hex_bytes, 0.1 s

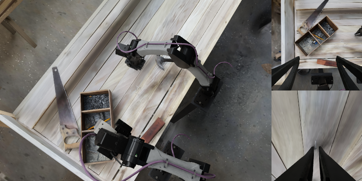R -7 1156 468, 1 100 -1, 89 -1 -47, 12. L -104 855 50, -40 88 27, 55 0 83, 90. Camera 1169, 0 96 27, 100 0 0

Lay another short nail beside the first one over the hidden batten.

7DF7D27248837E97DBDDB800800800800800800000
